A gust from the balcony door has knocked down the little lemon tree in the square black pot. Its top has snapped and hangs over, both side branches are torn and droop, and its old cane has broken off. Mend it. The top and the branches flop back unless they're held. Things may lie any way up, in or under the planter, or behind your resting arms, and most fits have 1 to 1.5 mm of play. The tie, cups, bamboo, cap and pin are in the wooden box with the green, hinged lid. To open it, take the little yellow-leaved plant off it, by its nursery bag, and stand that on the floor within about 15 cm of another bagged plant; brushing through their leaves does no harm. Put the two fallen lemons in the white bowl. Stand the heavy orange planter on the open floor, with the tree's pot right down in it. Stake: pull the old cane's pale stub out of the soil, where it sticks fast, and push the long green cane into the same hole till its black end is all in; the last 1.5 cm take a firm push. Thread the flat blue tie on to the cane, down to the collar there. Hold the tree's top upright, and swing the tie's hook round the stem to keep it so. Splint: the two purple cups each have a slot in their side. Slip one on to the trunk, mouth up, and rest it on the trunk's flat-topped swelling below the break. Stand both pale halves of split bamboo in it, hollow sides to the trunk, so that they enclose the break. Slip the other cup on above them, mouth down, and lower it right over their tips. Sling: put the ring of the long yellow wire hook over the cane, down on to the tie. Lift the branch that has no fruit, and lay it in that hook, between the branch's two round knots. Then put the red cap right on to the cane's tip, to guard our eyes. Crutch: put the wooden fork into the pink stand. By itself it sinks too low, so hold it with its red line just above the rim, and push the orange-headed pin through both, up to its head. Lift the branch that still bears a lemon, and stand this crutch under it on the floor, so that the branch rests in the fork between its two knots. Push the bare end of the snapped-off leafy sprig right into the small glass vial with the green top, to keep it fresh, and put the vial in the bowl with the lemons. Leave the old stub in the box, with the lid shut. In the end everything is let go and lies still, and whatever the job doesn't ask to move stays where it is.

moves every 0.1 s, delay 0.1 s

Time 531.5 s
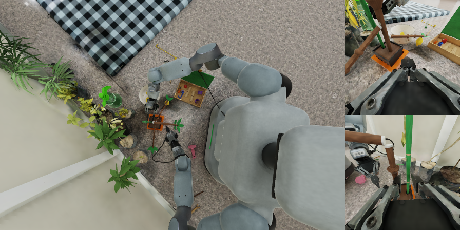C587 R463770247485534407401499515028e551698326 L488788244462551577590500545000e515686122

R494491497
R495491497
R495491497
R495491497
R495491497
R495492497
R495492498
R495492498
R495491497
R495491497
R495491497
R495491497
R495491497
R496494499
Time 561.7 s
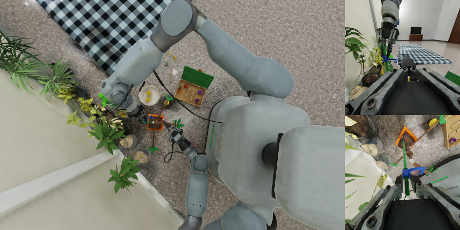C587 R463728247525587458585501553020e510623326 L487720251434500575575499566000e522683113

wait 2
L501514495498501499500
L501529490497502497500
L501536488496502496500
L502530486495503496500
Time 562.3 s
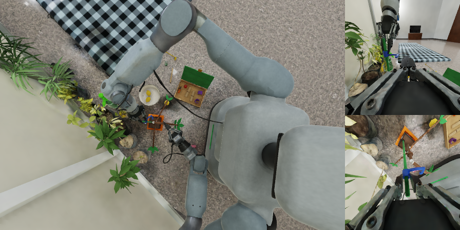C587 R463729247525587459585501553020e510623326 L487726249435503576576499565000e523682112

L503524484494503496500
L501518484495502497500
L501514487496503497500
L501515490497502498500
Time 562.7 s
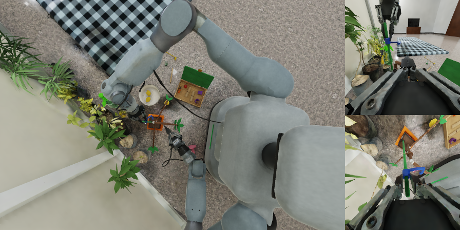C587 R463729247525588459585501553020e510623326 L488736243439512578579499561000e523679109

L499516493497501499500
L501526499498501498500
L500534502498501498500
L499530505
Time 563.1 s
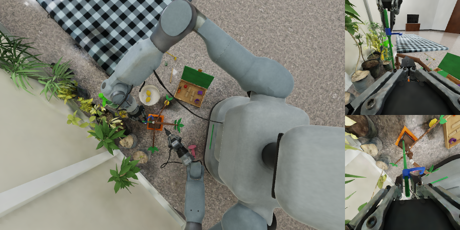C587 R463729247525588459585501553020e510623326 L487744241441516579580500560000e523679109

L496522507
L492513513
L488509517e499512511
L486504518e499511511
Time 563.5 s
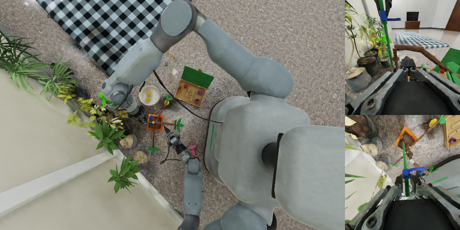C587 R463729247525588459585501553020e510623326 L485752244441518579580500560000e522684113

L487502516
L492500512
L494497508
L496495504
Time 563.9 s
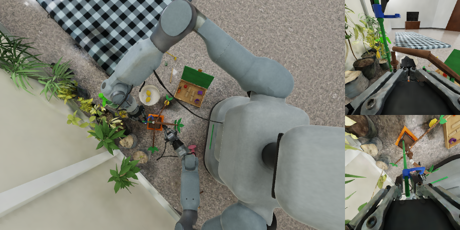C587 R463729247525588459585501553020e510623326 L481753249441518579580500560000e521687117

L497493504
L497488503
L496484502
L494481502
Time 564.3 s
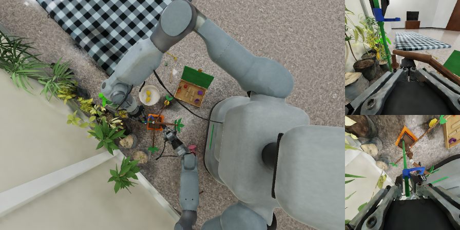C587 R463729247525588459585501553020e510623326 L480750250441518579580500560000e520686116

L493480503e501494493
L490480503e500494494
L489481503
L486483504
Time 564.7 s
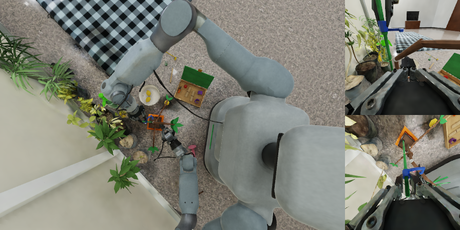C587 R463729247525588459585501553020e510623326 L478745250442519579580500560000e520683114

L484485504
L486489502
L489492501
L490494501
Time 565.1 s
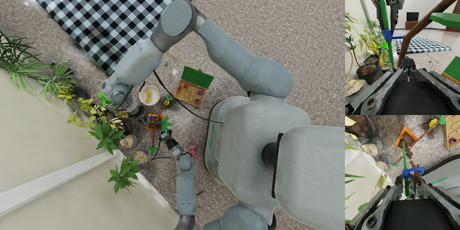C587 R463729247525588459585501553020e510623326 L473741251442518579581499559000e518681114

L490495501
L491496500
L493497500
L496498500
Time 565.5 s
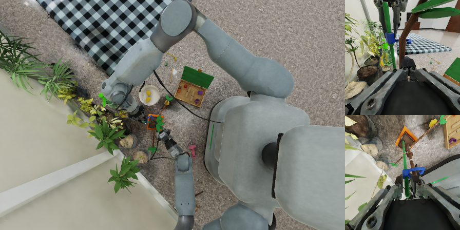C587 R463729247525588459585501553020e510623326 L471740252442518579581499559000e518681114

L497499500
L497499500
L497499500
L497499500
L497499500
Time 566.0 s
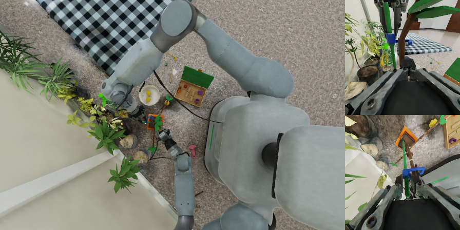C587 R463729247525588459585501553020e510623326 L471740252442517579580499559000e518681114

hold
hold
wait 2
R500500500500507500500
R501500499500513500500
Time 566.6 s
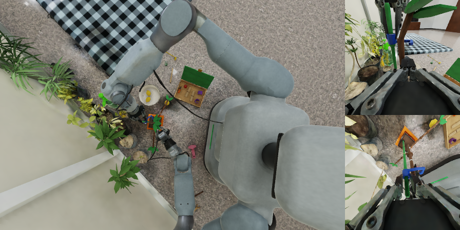C587 R463729247524588458586501551020e511623327 L470740252441517579580500560000e517681114

R502500500500515500500
R503500500500515500500
R503500501500515500500
R503500500500515500500
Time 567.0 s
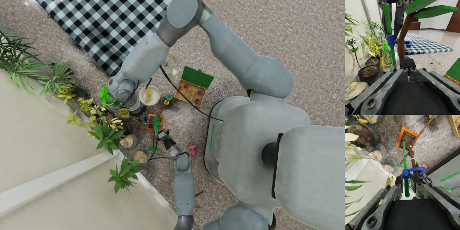C587 R462729247514588454595501531020e515623332 L470740252441517579580500560000e517681114

R503500500500515500500
R503500500500515500500
R503500500500515500500
R503499499500515500500
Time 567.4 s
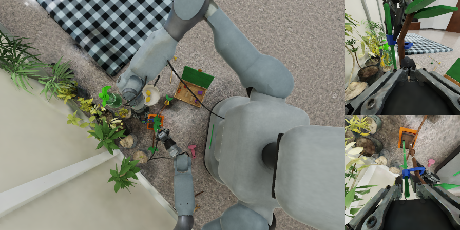C587 R462729247503588452600501508020e520623338 L470740252441517579580500560000e517681114

R503500499499515500500
R503500499499515500500
R503501499500511499500
R503503499500506499500
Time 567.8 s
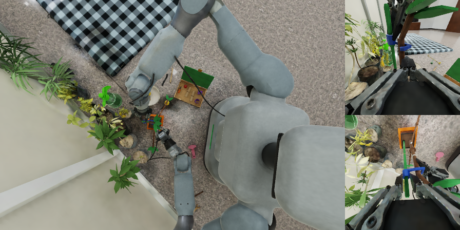C587 R462729247492588453599501486020e525625342 L470739252441517579580500560000e517681114

R502503499499503500500
R502503501
R502503501
R502503501
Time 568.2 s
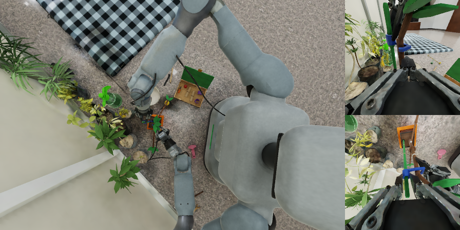C587 R462729246490587452598502482020e526626343 L470740252441517579580500560000e517681114

R502503501
R502503502
R502503502
R502503501
R502503501
R502503501
R502503501
R502503502
R502503502
R502503501 L504500499
R502503501 L506501499
R502503502 L509502498
R502503502 L507502498
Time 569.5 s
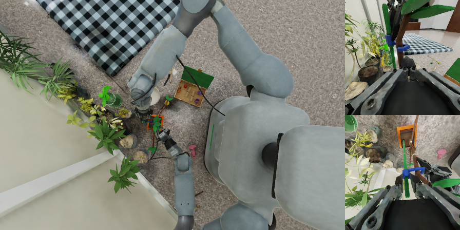C587 R462729246490587452598502482020e526626343 L471739252441517579580500560000e518681114

R502503501 L504501499
R502503501
R502503502
R502503502
R502503501
R502503501
R502503502
R502503502
R502503501
R502503501
R502503502
R502503502
R502503501
R502502501
R501501500
R501501500500500500514
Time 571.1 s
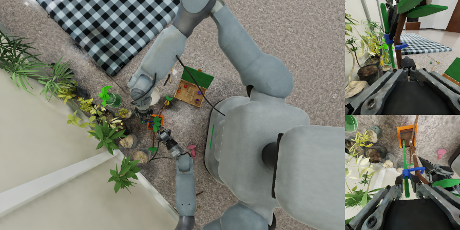C587 R462729246490587452598502482020e526626343 L472740251441517579580500560000e518681114

R501501500500500500509
R501500500500500500506
hold
hold
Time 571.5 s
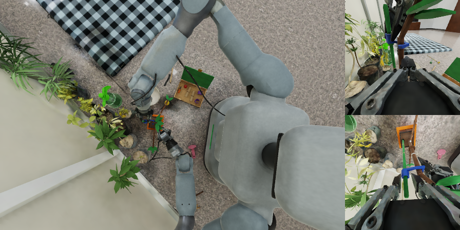C587 R463729246490587452598501482029e526626343 L472740251441517579580500560000e519680113

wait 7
R503500514 L508497488
R507500527 L517495476
R507501526 L517498478
R507502516500500499500 L510499491
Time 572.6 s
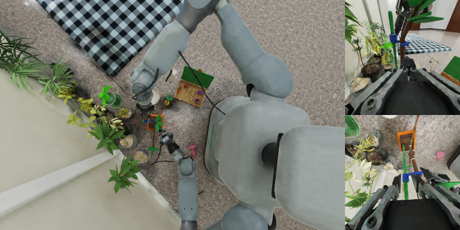C587 R464729253490587452598502481029e530625346 L476739245441517579580500560000e521678110

R507502512501501499500 L503498499
R512508514502505496513
R517513515503507494513
R523517516504509492509
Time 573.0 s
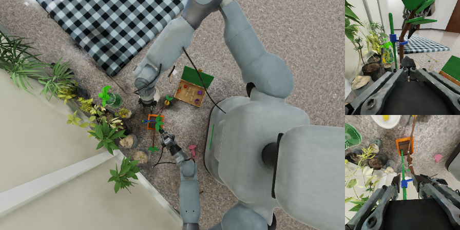C587 R468731259491589454597498477035e535625349 L478738244441517579580500560000e522677108

R526520516504511491500
R522517512503508493500
R522517513503508492500e502494500
R524518516504510491500e501491500
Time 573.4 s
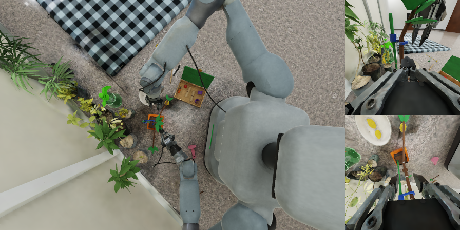C587 R476738265495592460592489463040e538627351 L478738244441517579580500560000e522677108

R521516516505508493500
R521516514504508493500
R524518515504510492500
R522517514503509492500e498492498
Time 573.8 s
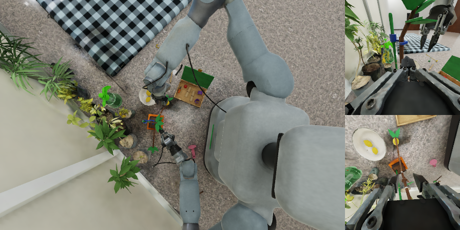C587 R485745272500594467584482449040e539625351 L478738244441517579580500560000e522677108

R522516513503509492500e494488496
R522518519506510492500
R521516516504508493500
R522517513503508493500
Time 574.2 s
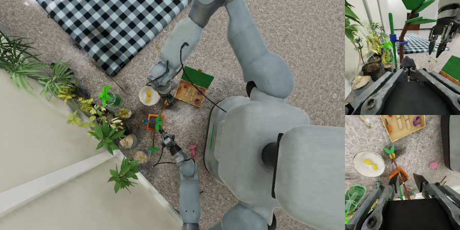C587 R494752278506596472574477437040e538624351 L478738244441517579580500560000e522677108

R524519515505511491500e492495495
R521516512504509492500e487489492
R518517515505508493500
R521521516505512491500
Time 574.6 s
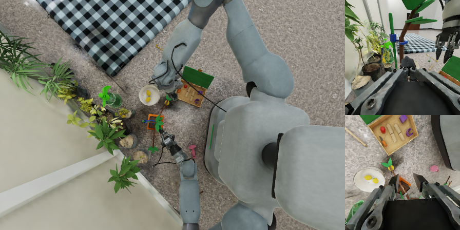C587 R502758283513596475562473426040e536623350 L478738244441517579580500560000e522677108

R517516510503508493500e487497492
R516517508504508493500e482495488
R519520511506512491500
R524526512506514489500 Le505503499
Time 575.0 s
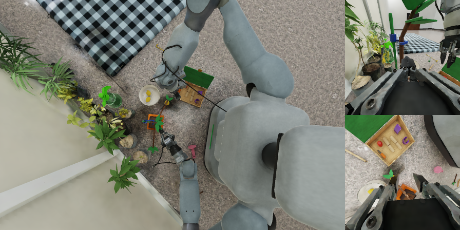C587 R510765287521595479546471416040e532623347 L478738244441517579580500560000e522677108

R525526510506513488500e476507483 Le505503499
R522526507506513489500e471506478
R520526509507513489500
R521526508507514489500
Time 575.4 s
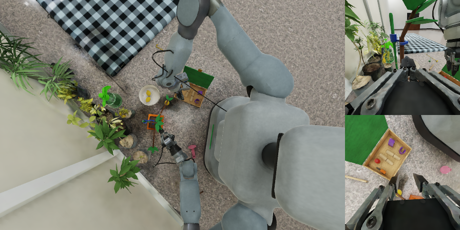C587 R519775290532593481523472407040e523627341 L477738244441517579580500560000e523677108

R520526505507513489500e476516478
R519526503506513489500e474517474
R518526504506513489500
R518527504507514489500
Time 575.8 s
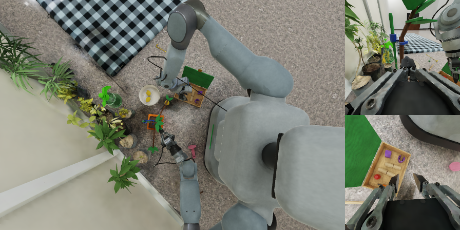C587 R528785291543588480499479402040e515635333 L478738244441517579580500560000e523678108

R519527503507513489500
R517525502506512490500e487525479
R514521503505510492500e489522480
R511517503504508493500
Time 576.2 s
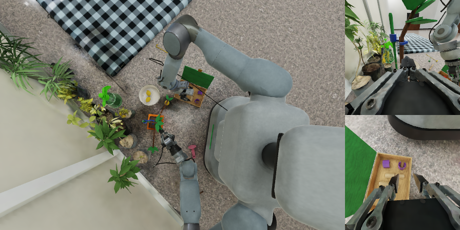C587 R535794291553582478477489403040e511645327 L478738244441517579580500560000e523678107

R506510503502504496500
R505509502502503497500
R505509500502504497500
R507509500502504497500e495509490
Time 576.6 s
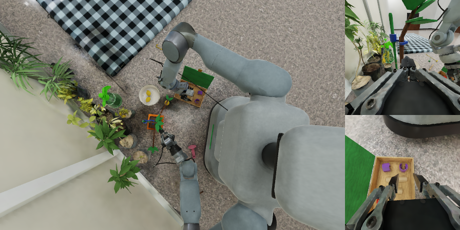C587 R538798291556579477469494405040e510650323 L478738244441517579580500560000e523678107

R505507501502504497500e495508489
R504507502502503497500
R504507502502503498500
R505507500501503498500
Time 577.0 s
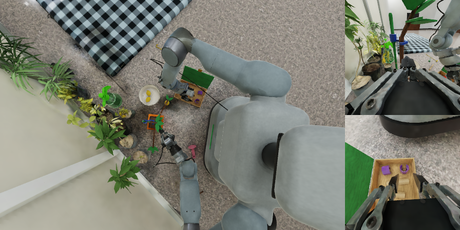C587 R540801291558578475463498407040e508653320 L478738244441517579580500560000e523678107

R503506500
R502503500
R500501499
hold
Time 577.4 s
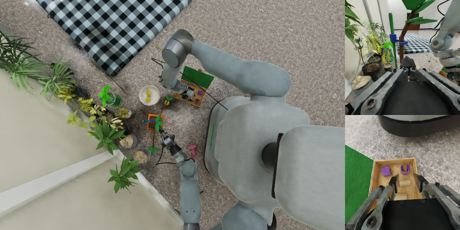C587 R541802291559577475461499408040e509656320 L478738244441517579580500560000e523678107

hold
R506509497
R511516495
R513517494
R509514494
R506512495
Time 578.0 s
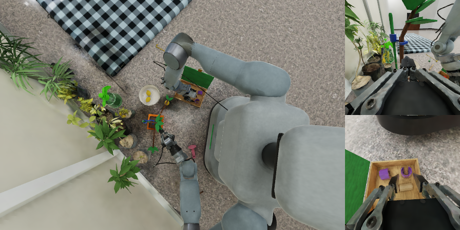C587 R545807290559577475461500408040e510660319 L478738244441517579580500560000e523678107

R503507497
R502506497
R502506497
R504507496
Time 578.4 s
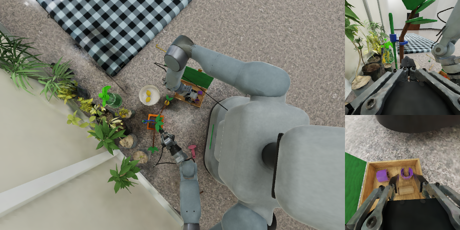C587 R547810289559577475461500408040e510662318 L478738244441517579580500560000e523678107

R503507496
R503507496
R502506497
R501504498500500500494
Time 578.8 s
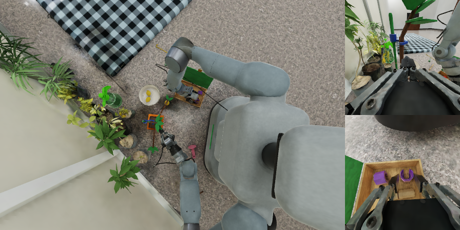C587 R549812288559577475461500408040e511665318 L478738244441517579580500560000e523678107

R499502498500500500494
R499501498500500500488
R499500498500500500488
R499500498500500500488
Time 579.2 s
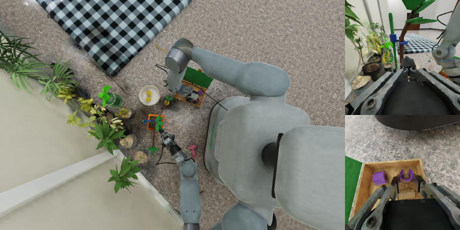C587 R549813288559577475461500408033e511665317 L478738244441517579580500560000e523678107

R499500498500500500488
R499501498500500500494
R499501499500500500494
R500500499500500500494
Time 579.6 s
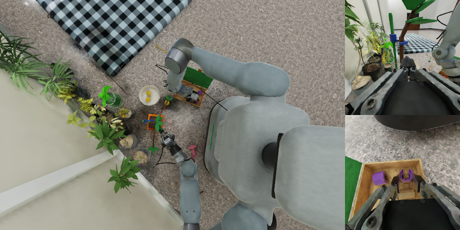C587 R549813288559577475461500408033e511665317 L478738244441517579580500560000e523678108

R500500499500500500504
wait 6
R499486499 L503514495
R499471499 L507528490
R499474500 L507528491
R496479499499503500500 L508528492
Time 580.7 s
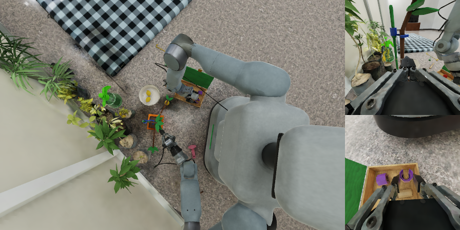C587 R548807288559577475461500408033e510659319 L479744241441517579580500560000e524679108

R492478497499505500500 L508530492
R492483499500504500500 L507528492
R486483494499507499500 L506526492
R480479491499511499500 L507526492
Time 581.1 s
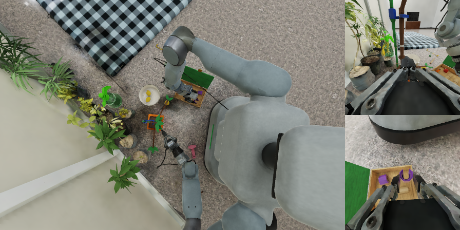C587 R545799286557576470455499411033e509652322 L481754238441517579580500560000e526683110

R476481493500511500500 L508528491e512513504
R477480492499511499500e507486514 L504517495e512509501
R476478491498512499500e509486516 L500505498
R472478488498512500500
